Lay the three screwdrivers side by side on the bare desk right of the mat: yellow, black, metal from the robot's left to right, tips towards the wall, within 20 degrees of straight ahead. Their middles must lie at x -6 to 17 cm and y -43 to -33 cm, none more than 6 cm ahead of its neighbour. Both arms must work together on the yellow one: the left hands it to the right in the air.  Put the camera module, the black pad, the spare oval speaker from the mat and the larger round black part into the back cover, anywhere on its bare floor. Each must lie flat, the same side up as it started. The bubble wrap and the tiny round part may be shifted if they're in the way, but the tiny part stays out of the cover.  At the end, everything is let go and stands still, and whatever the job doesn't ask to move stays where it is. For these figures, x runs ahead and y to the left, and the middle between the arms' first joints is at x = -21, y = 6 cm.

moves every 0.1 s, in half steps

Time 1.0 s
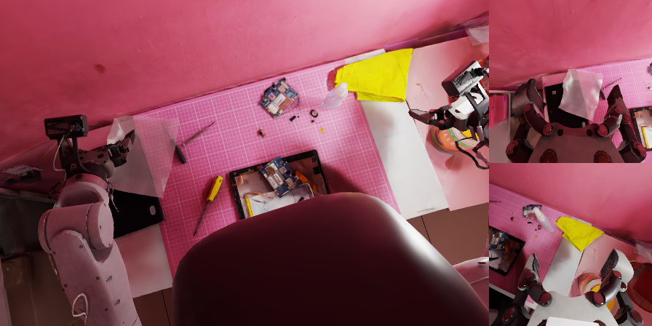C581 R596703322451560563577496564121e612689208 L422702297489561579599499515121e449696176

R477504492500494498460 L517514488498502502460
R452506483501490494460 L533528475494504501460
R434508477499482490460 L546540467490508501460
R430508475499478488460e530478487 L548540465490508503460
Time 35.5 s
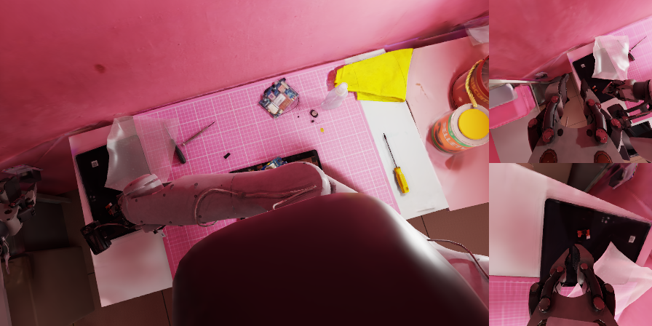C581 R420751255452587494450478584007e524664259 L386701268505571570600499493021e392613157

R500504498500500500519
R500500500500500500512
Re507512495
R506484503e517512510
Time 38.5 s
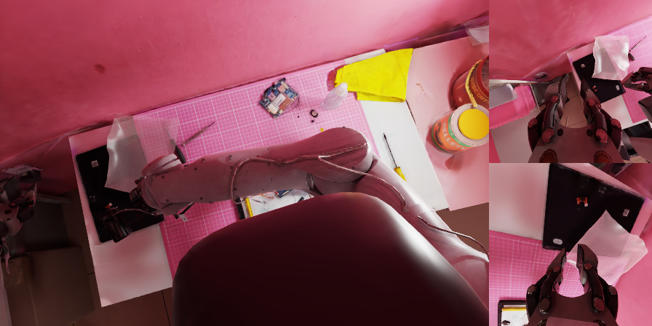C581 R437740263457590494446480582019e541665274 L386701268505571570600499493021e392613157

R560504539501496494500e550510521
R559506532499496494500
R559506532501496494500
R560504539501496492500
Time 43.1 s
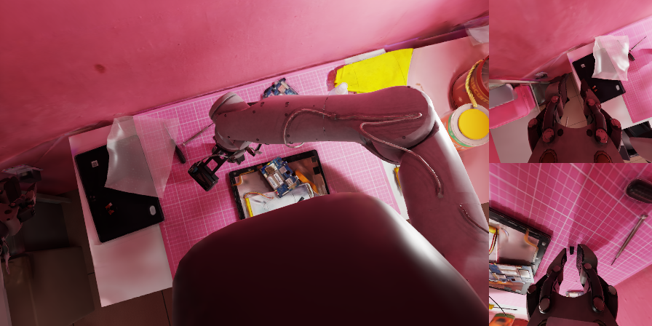C581 R486753292487598488429499570018e561652287 L386701268505571570600499493021e392613157

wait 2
R500502500
R500504500
R500504500500500500488
R502504500500500500488
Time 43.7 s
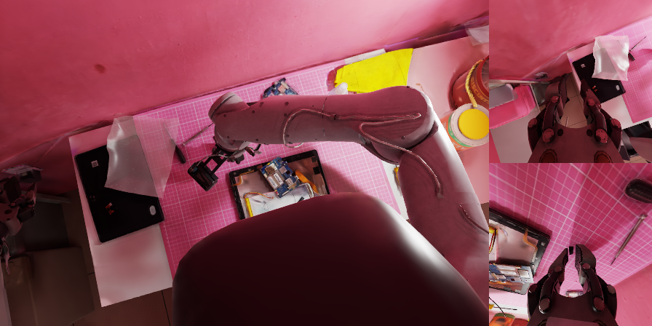C581 R486753292487598488429499570010e561652287 L386701268505571570600499493021e392613157

R502504498500500500494
hold
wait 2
R502490498498500500507
R502478498
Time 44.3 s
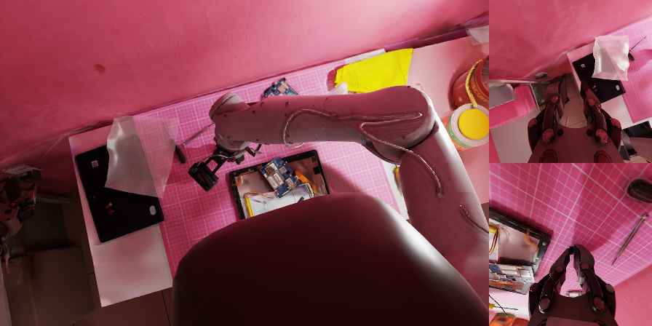C581 R486753292488598488429500570007e561651288 L386701268505571570600499493021e392613157

R500462500
R496454502e507462513
R496470504e501470508
R499488506
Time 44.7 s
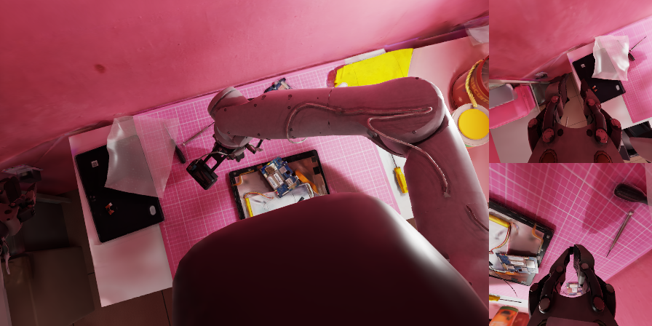C581 R486747292487598488429500570007e562647289 L386701268505571570600499493021e392613157

hold
R498496500
R498496500
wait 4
R479492488502500502500
R460482478502500504500
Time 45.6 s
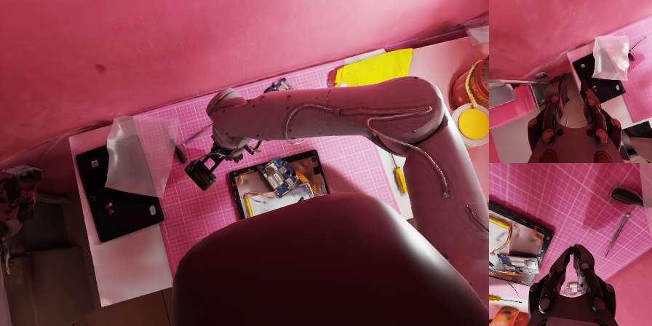C581 R484746291487598488429499570007e561646289 L386701268505571570600499493021e392613157

R443482466501498508500
R439488467501500510500
R438494461501500508500
R438498461501500508500
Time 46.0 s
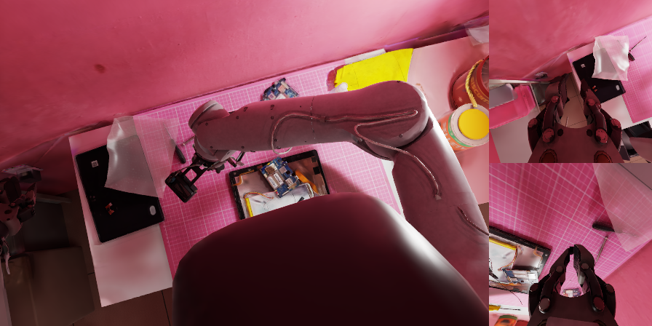C581 R472743284480597489429493570007e555647287 L386701268505571570600499493021e392613157

R438498461501500508500
R440498463501500508500
R438496461501500508500
R438496461501500508500e468528479
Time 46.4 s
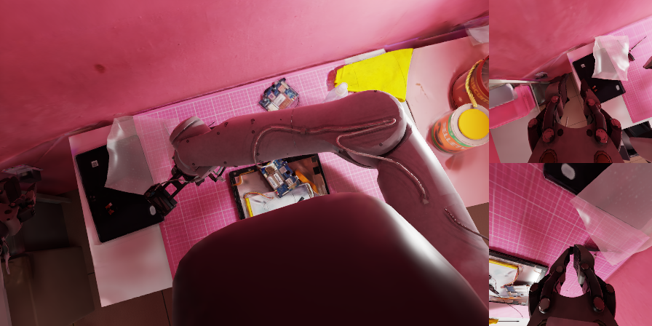C581 R461742278475596490430489571007e549649285 L386701268505571570600499493021e392613157

R438498461501500508500e468530477
R438500457499502510500
R440498459501502508500
R440498459501500508500
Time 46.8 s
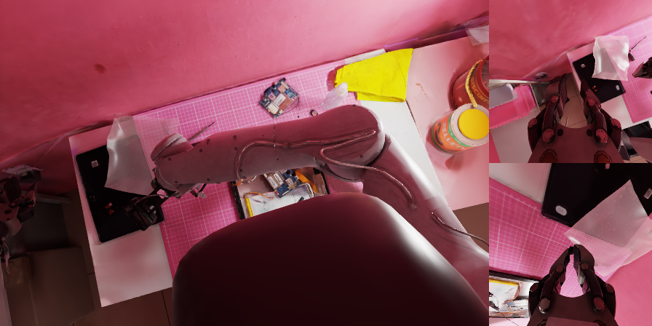C581 R447741270468594492432483571007e541654280 L386701268505571570600499493021e392613157

R438498459501500508500
R438498459501500508500
R438498459501500510500e466530462
R440500459501502510500e468532458
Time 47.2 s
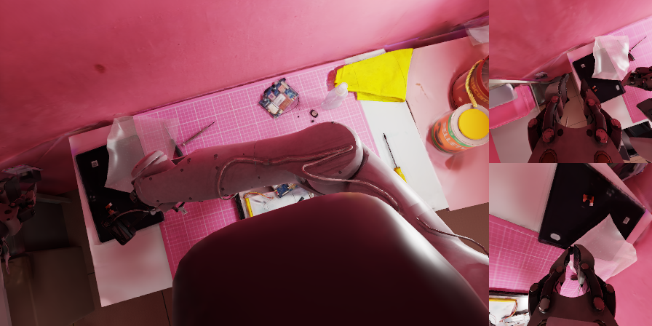C581 R435741263462592494433477571007e533657273 L386701268505571570600499493021e392613157

R446510458499502508500
R446516462499500508500
R455526471501500508500
R462536478501502506500
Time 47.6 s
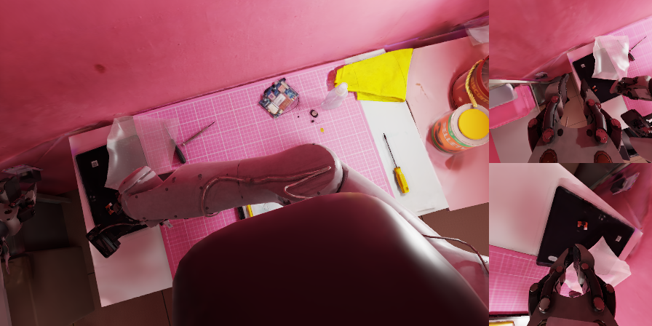C581 R425743257457590494435473571007e527660266 L386701268505571570600499493021e392613157

R475540485501502506500e484532458
R481538488501502508500e494534465
R491532489497502506500
R495524493
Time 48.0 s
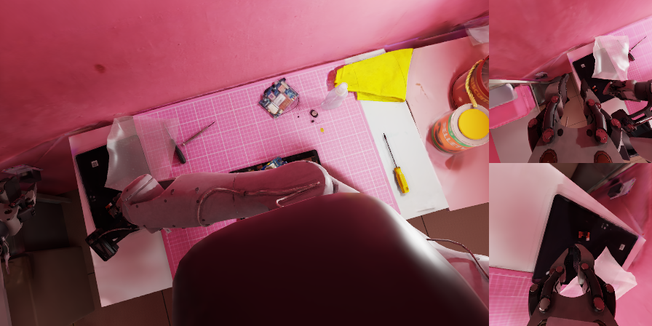C581 R421750255452587495437469571007e525665259 L386701268505571570600499493021e392613157

R498514498500500500514
R500506498500500500514
R502502500500500500509
hold
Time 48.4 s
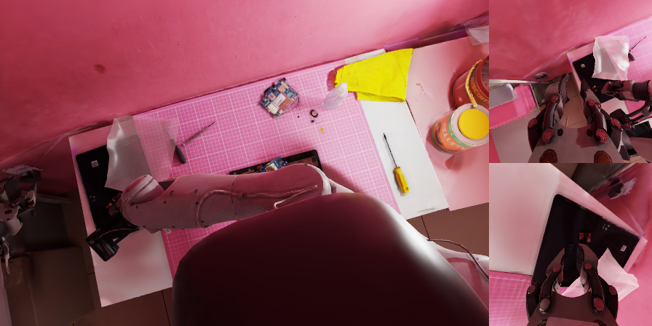C581 R420751255452587495437469571019e525666259 L386701268505571570600499493021e392613157

R508484501e517510512
R512466501e528510525
R514452499
R516446502
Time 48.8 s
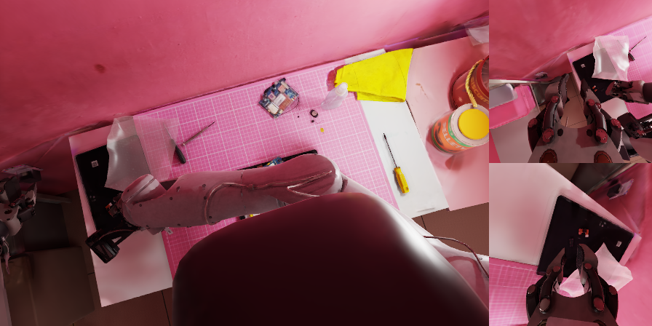C581 R423744254452588495436469571019e528667262 L386701268505571570600499493021e392613157

R507464507
R501486506
R502500504
hold
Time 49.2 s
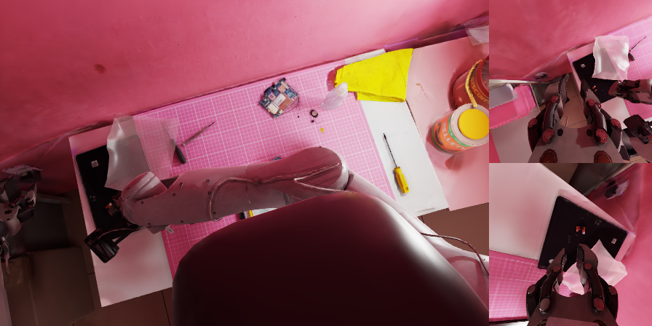C581 R423741255452587495437469571019e531666265 L386701268505571570600499493021e392613157

hold
R514492518500502498500
R528486535500502496500
R539492550503502492500
R542500557503504490500
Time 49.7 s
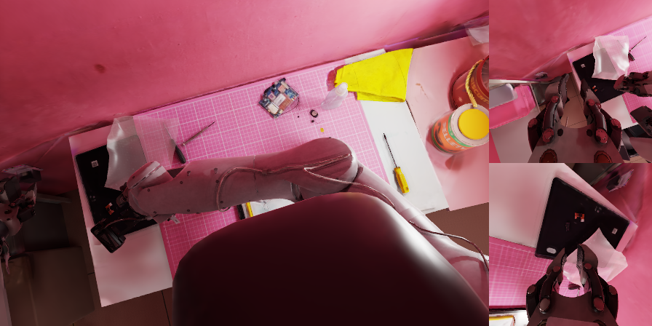C581 R429740261455589496436471572019e534665269 L386701268505571570600499493021e392613157

R542504557503504492500
R544504557503504492500
R546506555503504490500e529506515
R544504557503504490500e527506513
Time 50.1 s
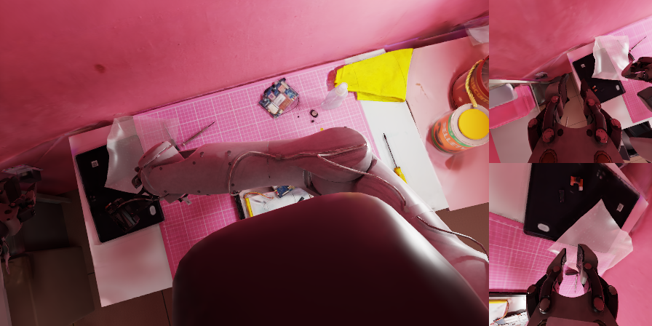C581 R438741273461592499436474572019e540664274 L386701268505571570600499493021e392613157

R543506551501504492500
R545506551501504492500
R544502555503504492500
R544500555503504490500
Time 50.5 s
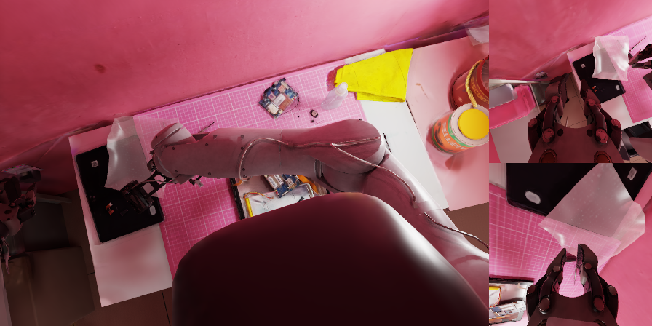C581 R447742283467594501436477574019e545663277 L386701268505571570600499493021e392613157

R543498551503504490500
R541498551503504492500
R539498548503504492500
R536498544505504490500
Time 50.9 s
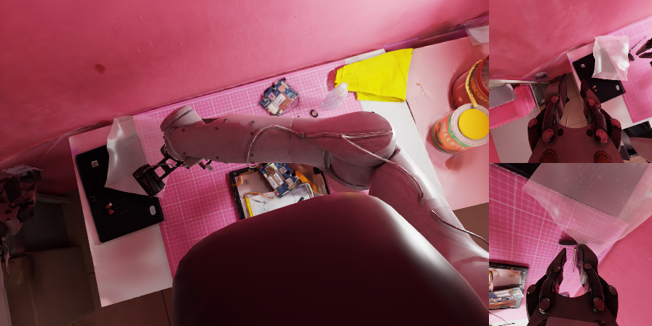C581 R455742292473596504437479575019e548662279 L386701268505571570600499493021e392613157

R532500542505504490500
R532502540503504490500
R532506538503504490500
R528508535503504490500
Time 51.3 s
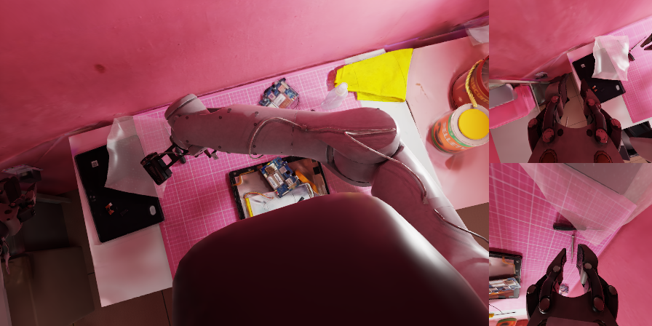C581 R461742299479598506437482576019e549660280 L386701268505571570600499493021e392613157

R523512529503504490500
R518514524503504492500
R509510511
R507512509503502494500
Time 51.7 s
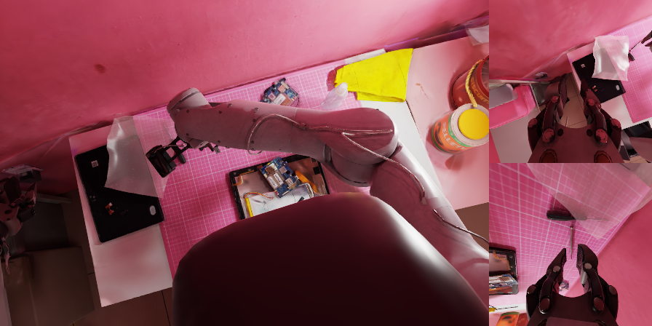C581 R464744303484598508439483577019e548660280 L386701268505571570600499493021e392613157

R505514507503502492500
R506516505503502494500e482490498
R504516502503502494500e482488496
R505512509505500492500
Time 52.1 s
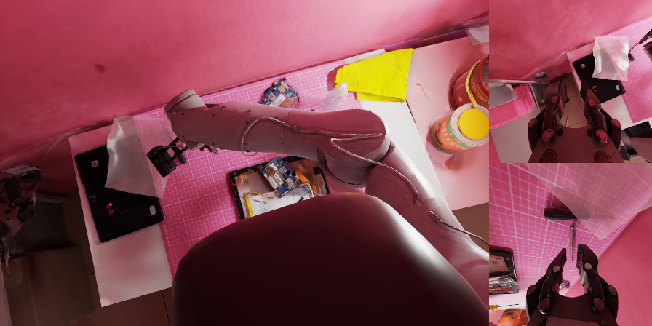C581 R465747304488599510439485578019e544659279 L386701268505571570600499493021e392613157

R501508506503502494500
R500510502
R500512500500500496500
R502510498
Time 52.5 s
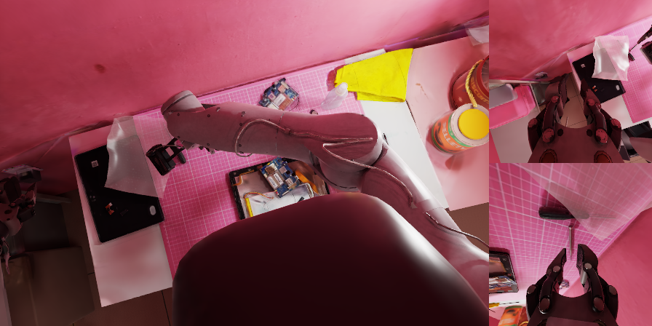C581 R465748305491599511439485578019e542659278 L386701268505571570600499493021e392613157

R500504498
R500504498
R500504498
R502504496
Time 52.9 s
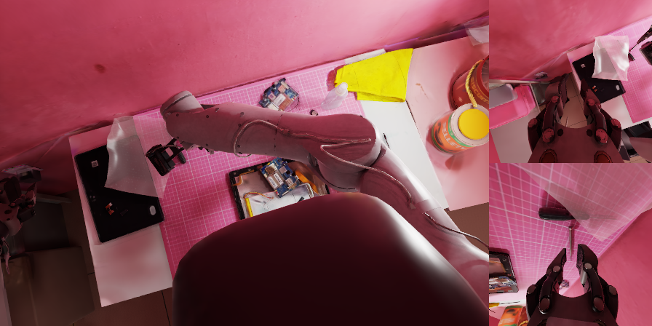C581 R465749305491599511439486578019e541659278 L386701268505571570600499493021e392613157

hold
hold
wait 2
R500512502
R498522502
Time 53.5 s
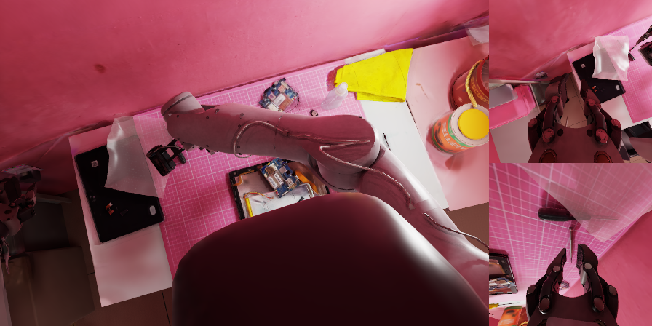C581 R465750305491599511439485578019e541659277 L386701268505571570600499493021e392613157

R498522498
R498516498
R498510500
R498506500
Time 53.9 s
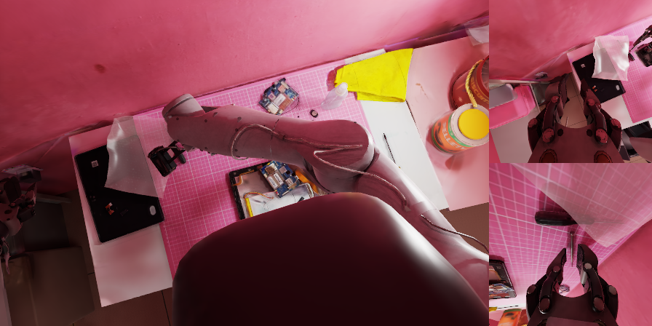C581 R465753305491599511439486578019e539660276 L386701268505571570600499493021e392613157

R498504498500500500490
R500504498500500500490
R500502498500500500485
R500502500500500500490
